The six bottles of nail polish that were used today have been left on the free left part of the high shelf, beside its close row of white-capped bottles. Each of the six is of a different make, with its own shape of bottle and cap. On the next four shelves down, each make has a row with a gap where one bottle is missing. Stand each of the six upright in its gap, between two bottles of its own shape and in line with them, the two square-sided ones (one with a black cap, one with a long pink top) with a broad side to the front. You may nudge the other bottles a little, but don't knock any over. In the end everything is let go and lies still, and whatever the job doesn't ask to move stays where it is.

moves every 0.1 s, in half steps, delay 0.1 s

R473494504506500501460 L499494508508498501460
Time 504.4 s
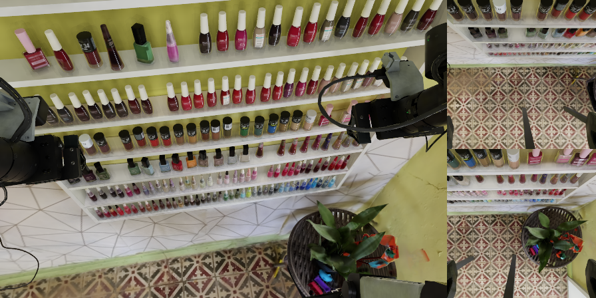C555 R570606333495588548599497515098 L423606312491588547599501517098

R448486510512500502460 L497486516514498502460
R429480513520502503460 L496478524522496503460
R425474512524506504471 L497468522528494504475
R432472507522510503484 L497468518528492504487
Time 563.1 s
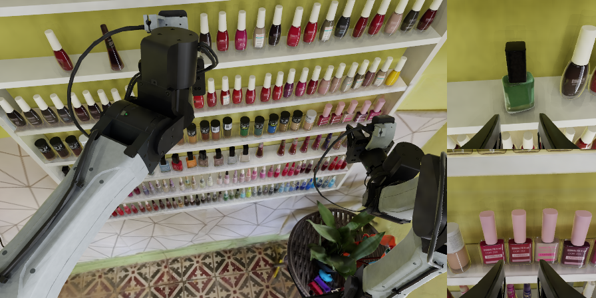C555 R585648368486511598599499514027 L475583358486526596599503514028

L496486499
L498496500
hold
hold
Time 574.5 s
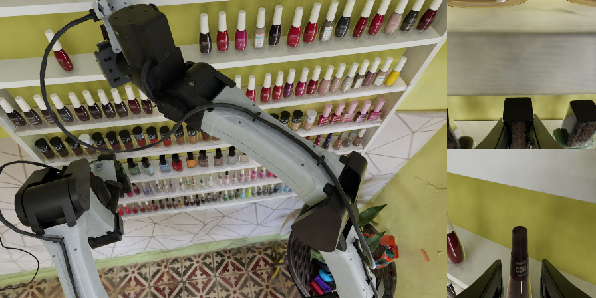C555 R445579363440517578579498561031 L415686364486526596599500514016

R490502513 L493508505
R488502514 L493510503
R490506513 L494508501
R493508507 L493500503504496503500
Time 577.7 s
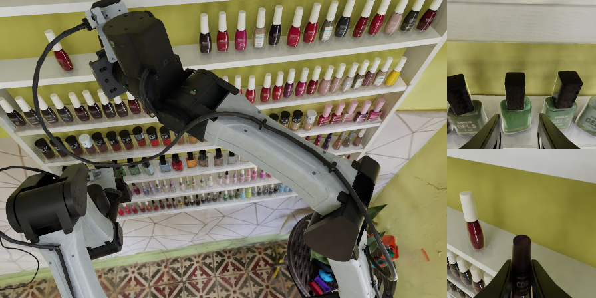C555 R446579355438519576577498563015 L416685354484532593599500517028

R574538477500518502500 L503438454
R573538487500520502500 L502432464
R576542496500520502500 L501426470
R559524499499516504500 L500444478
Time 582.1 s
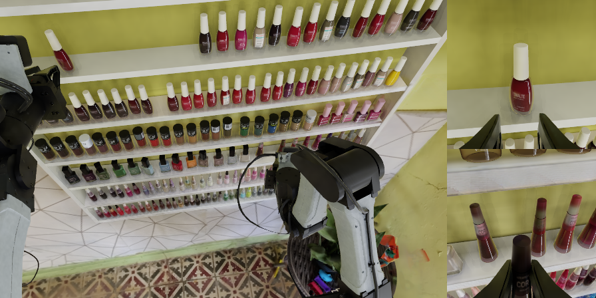C555 R540682365502530595600499498015 L420582347492513599600501508028

R503510517 L503476507
R504510515 L503478507
R503508509 L504480503
R502510502 L503480496
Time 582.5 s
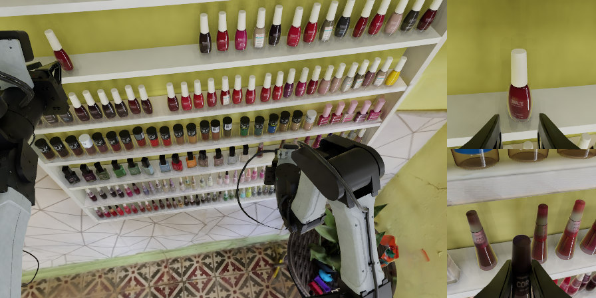C555 R540682368503530595600499497015 L420581349493513599600501507028

R502510500 L501478494
R502508500 L501478494
R502508500 L501482494
R502506500 L501488494
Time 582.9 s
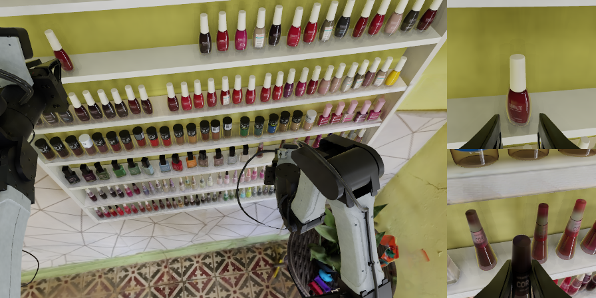C555 R540683368503530595600499497015 L421580350493512599600501507028

R502506500 L501492494
L501492494
L501494496
L501494496
L501494496
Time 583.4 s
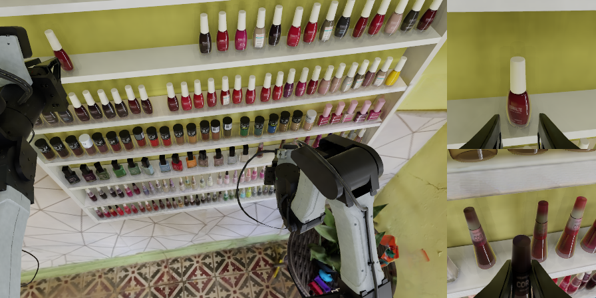C555 R540684368503531595600499497015 L421579349493511599600500507028

L501496496
hold
hold
hold
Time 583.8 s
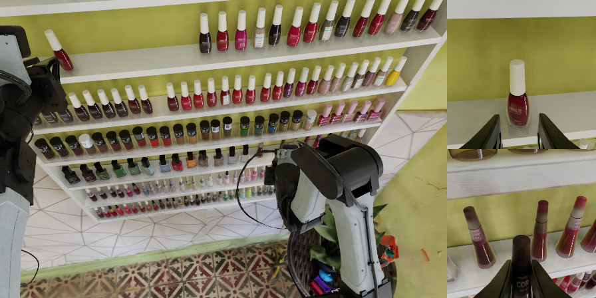C555 R540684368503531595600499497015 L421578349493510599600501507028

hold
R495500515506500499500 L498502510
R491500529512500498500 L497500518
R488498547516500499500 L497500530
R489496555514500498500 L497508542
R493492541510500500500 L496518538
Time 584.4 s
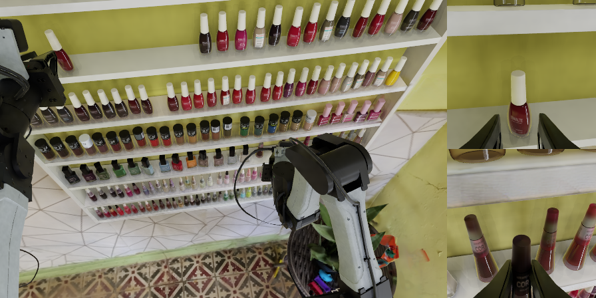C555 R539685374503526597600499497015 L421576350492508599600501508028

R492492537510500500500 L496518536
R493496533510498500500 L497514532
R493498533510498500500 L499510532
R496500526508498499500 L499514534
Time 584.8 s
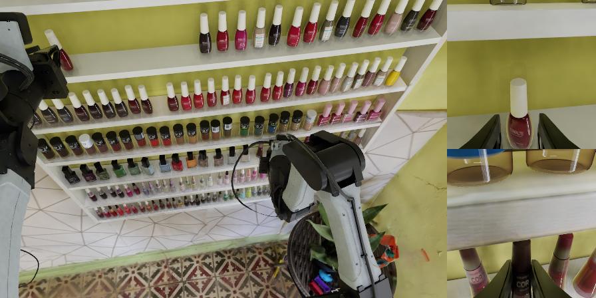C555 R538685380504521598600498496015 L420576355492509599600501508028

R495502517506498501500 L499514534
R494504513 L497516532
R495502507504500501500 L498516526
R495502505 L498516526
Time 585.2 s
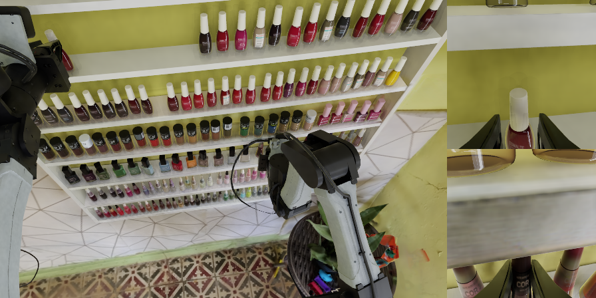C555 R538687383504520598600498496015 L420576358492509599600501508028

R498502502 L500514528
R498504502 L499516530
R498502502 L500516526
R496498501 L499516520
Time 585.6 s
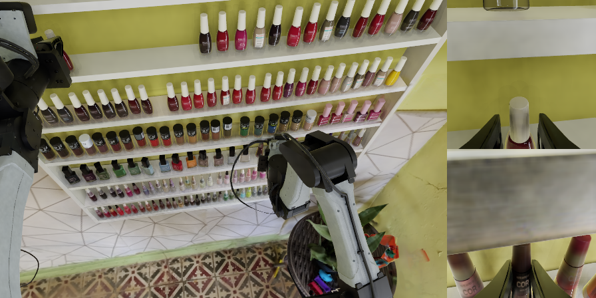C555 R537688384504519598600498497015 L420576360492509599600501508028

R498496500 L499516516
R498496498 L500516514
R498496498 L500516514
R498496498 L500518514
